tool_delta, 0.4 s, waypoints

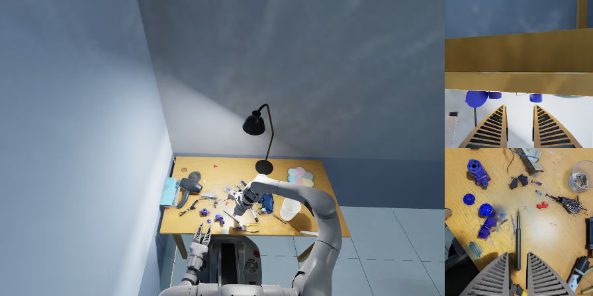R 117 1185 539, -16 98 13, 62 0 79, 25. L -63 1241 477, 24 4 97, -97 0 24, 39. Camera 1279, 2 74 67, 100 -3 0

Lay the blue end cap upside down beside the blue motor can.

R500500499500500500501 L495500492500500500501
